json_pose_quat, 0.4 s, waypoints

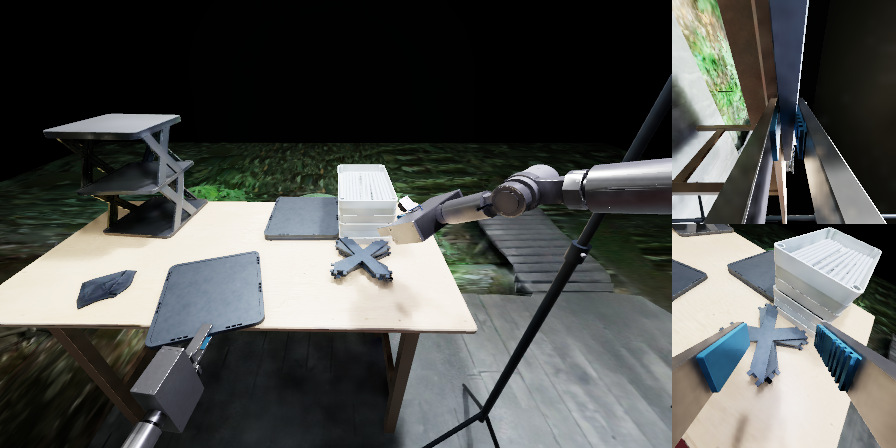R 626 -131 176, 69 41 -60, 60 -78 17, 58. L 438 299 6, 99 -12 0, 0 1 100, 11. Base. Camera 53 1 545, 84 1 -54, 1 -100 0
{"right": {"position": [0.626, -0.131, 0.176], "rotation": [0.072, -0.833, -0.324, -0.443], "gripper": 0.058}, "left": {"position": [0.438, 0.299, 0.006], "rotation": [0.531, 0.527, 0.470, 0.469], "gripper": 0.011}, "base": [0.000, 0.000, 0.000]}

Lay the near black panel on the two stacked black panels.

{"left": {"position": [0.468, 0.310, 0.108], "rotation": [0.532, 0.524, 0.479, 0.462], "gripper": 0.000}}
